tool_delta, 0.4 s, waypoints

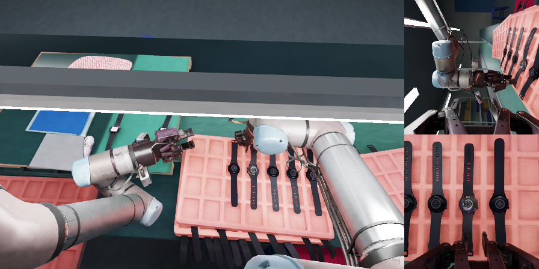R 175 748 423, 0 100 -1, -100 0 9, 28. L -32 590 367, 93 0 36, 0 100 0, 60. Camera 899, 0 84 54, 100 0 0

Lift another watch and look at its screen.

R501484530500500494501 L500500500500500500501
